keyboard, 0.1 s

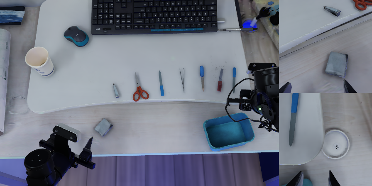R 265 813 333, 5 87 49, 100 -1 -7, 31. L -238 846 243, 34 48 81, 91 4 -40, 62. Camera 864, -7 91 41, 100 8 0

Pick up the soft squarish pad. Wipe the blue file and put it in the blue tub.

R> a4 w9 k4 e1 x1 L> d4 f4 w1 k1 e2 x1
